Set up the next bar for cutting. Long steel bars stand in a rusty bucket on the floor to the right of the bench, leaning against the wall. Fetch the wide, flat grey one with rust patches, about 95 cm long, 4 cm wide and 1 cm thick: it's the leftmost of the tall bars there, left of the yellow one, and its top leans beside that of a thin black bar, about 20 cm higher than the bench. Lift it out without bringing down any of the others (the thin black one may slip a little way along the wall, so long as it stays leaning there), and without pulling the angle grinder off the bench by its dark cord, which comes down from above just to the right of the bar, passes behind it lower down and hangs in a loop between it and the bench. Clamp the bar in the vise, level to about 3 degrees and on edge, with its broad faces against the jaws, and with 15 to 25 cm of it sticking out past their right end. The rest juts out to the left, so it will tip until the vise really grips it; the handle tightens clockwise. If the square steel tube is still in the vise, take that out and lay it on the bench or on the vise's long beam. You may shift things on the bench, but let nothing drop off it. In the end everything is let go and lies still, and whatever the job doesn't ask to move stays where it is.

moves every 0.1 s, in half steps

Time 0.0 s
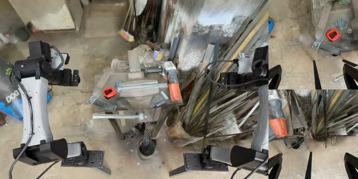C559 R601653347503587549600501492098 L425654350505588547600495498098

R481504507503484503460 L512512491496514506468
R464508517504468505460 L523522482494526513468
R449512523507454508473 L535532473492538518482
R437514525508444510493 L535530469493542520500
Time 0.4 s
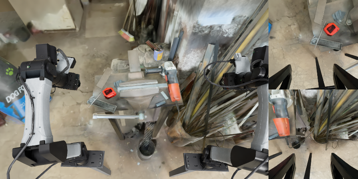C559 R598653349496586551600503503054 L429659348507591541599499486066

R431514528509440512500 L531524470494544524500
R428514529509436512500 L529524471494544524500
R426514530509436512500 L531528470494546524500
R427514527509436512500 L529530469493544525500
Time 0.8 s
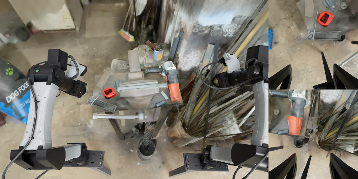C559 R588655353479584550595506531052 L435664343507593535593507463066

R426514525510436513500 L529530469494544524500
R428514525510436513500 L529528469494544524500
R425514523510436513500 L527530470494544522500
R425512522510436513500 L527528472494544522500
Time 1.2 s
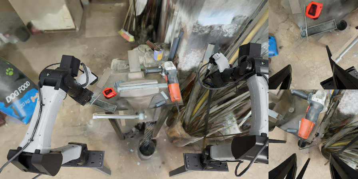C559 R579658357462581544582508556052 L441670338505596529580513442066

R424508520510436515500 L527528472494544524500
R426504519513436516500 L527530472494544524500
R424504515513436516500 L525530471494542524500
R422508510513436516500 L523530471494540522500
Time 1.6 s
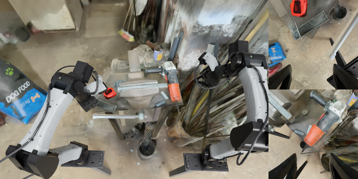C559 R569662360447578533562509578052 L447675333501597523562518424066

R420514504511436517500 L525528471492542523500
R418520500509438518500 L525528471492542523500
R419522498509438518500 L525530471492542523500
R419522496509438518500 L522534470490542523500
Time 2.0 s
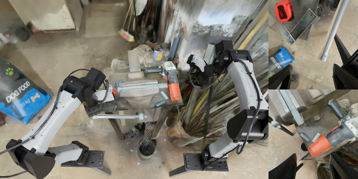C559 R558667362436574519536507593052 L453680329497598520541519411066

R423518496509442518500 L521534472492538523500
R433514494507450517500 L517530478491534521500
R442510491504456516500 L512524482492528518500
R460500486501470513500 L504516490495518515500
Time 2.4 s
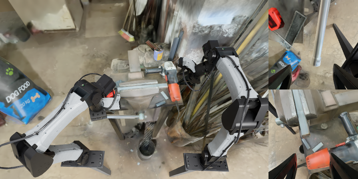C559 R550672363430572507513503599052 L457684325492598517523518404066

R466498486499474513500 L503514490496516512500
R469498482496478512500 L502512488496514512500
R468500485494478513500 L502512488496514510500
R467504483492480512500 L502512488496512510500
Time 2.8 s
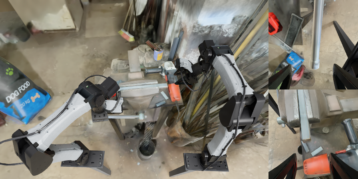C559 R547673364429570502503500600052 L458686324490598517516518403066

R470502484492480512500 L500512489496512510500
R472500483494482511500 L502514488494512511500
R472498483494482511500 L500514489494512511500
R477498481491486510500 L498510490496508510500
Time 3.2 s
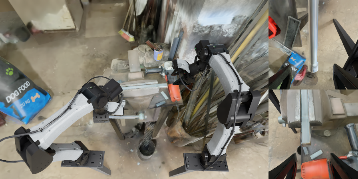C559 R544674364428570498496499600052 L460687323489598516510517402066

R482496481489490511500 L494506491497506508500
R486494480488494509500 L493504492497504508500
R488492481488496509500 L491504493497502508500
R488492481488496509500 L491504493497502508500
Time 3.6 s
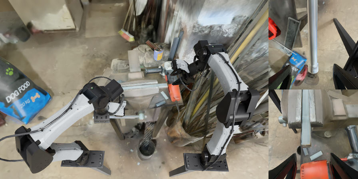C559 R543675363428569496494499600052 L460687323488598517509518402066

R488492481488496509500 L491504493496502506500
R489494483490496508500 L491504493498502505500
R491496488491498506500 L491502495
R495498493 L494500496
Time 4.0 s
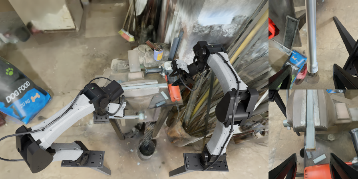C559 R542674361426567492492503600052 L459688323486598516507517402066

L497498497
hold
hold
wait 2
R482518499 L498522505
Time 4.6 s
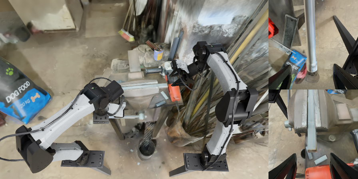C559 R542674361425566492492504600052 L459688323486598516507517402066

R462534496 L494546511
R448548493 L493562516
R447546496504502499500 L497560525505498496500
R458528504509504501500 L503546529508498493500
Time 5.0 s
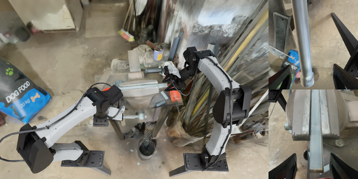C559 R533683358426566486489508599052 L457698322483598513506514401066

R470514510511506500500 L506536530508498493500
R482500509513506499500 L506524526508498493500
R488494507511506500500 L506516521506498493500
R497492503511506500500 L505510517505498496500
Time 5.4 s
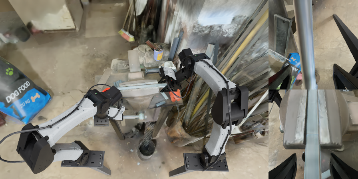C559 R530686359426566488489506599052 L457702324485598515506516401066

R501490504508504499500 L503506514
R503488501508504499460 L502504510501498497460
R503488501506504500460 L501504508501498497460
R503486501506504500467 L499504507501498497460
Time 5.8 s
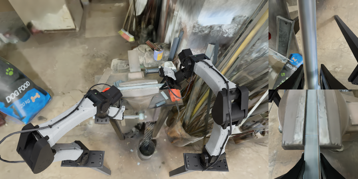C559 R529686359425566488490506599019 L457702325486598516505517402026

R503488501506504498482 L500504504499496498473
R503488501506504498482 L499504503499498498476
R503488501506504498482 L499504503499498498476
R503488501 L499504503500498500476
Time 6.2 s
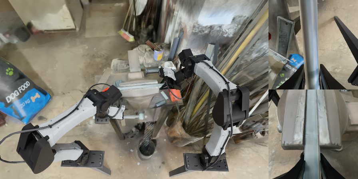C559 R529686359426566490490504599019 L458702325487598516506517402025

R503488501 L496516501500498494490
R503488501 L494528500501500487490
R502488499 L489546500504500477490
R501488497 L490556502503502471490
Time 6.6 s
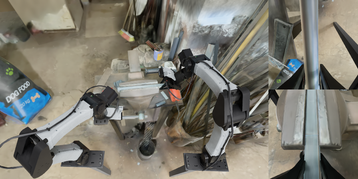C559 R529686359427567491490503599018 L457707325496599516509516402025

R499488498 L496568501505502464490
R499490498 L503576503505502459490
R499490498 L517582504506502455490
R499490498 L530582505507502452490
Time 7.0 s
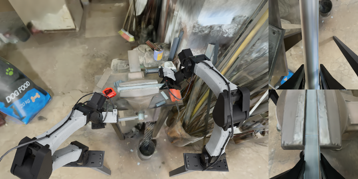C559 R529686359427568491490503600018 L457720325518597519514516402025

R499490498 L530554505505504464490
R499490498 L548546507506504461490
R499490498 L564546509506504455490
R499490498 L561536506505504459490
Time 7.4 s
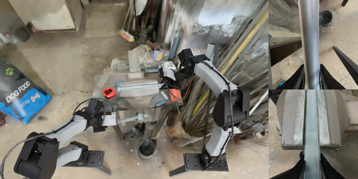C559 R530685359427568492491502600018 L459731326531593521517516403025

R499492498 L579526509506504450490
L597518511507506443490
R497502499495498504490 L590510509505506448490
R497502499495498504490 L604498512507506441490
